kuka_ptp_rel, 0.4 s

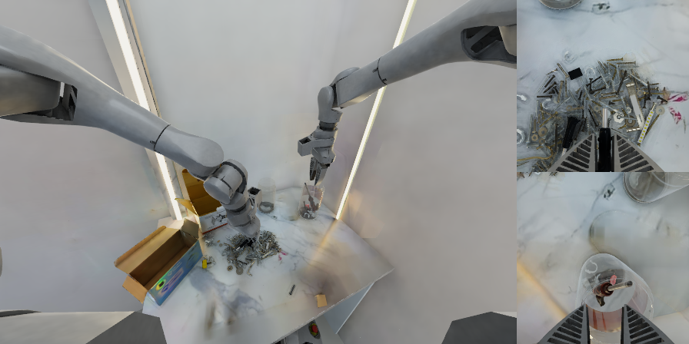R joints 62 -23 -151 -82 52 -14 58, 459 -223 223, 11 -4 -99, 97 22 10, 32. L joints -48 36 135 -131 -146 16 45, 266 48 88, 26 -14 -96, -49 -87 -1, 15. Base. Camera -119 24 603, 86 0 -51, 0 -100 0

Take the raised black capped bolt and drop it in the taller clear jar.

R: PTP_REL {A1 1.79, A2 -0.97, A3 2.43, A4 -4.34, A5 11.87, A6 -13.88, A7 -1.92}
R: GRIP(32.8)
L: PTP_REL {A1 -0.59, A2 1.32, A3 4.57, A4 -10.68, A5 18.68, A6 -13.53, A7 1.46}
L: GRIP(8.9)
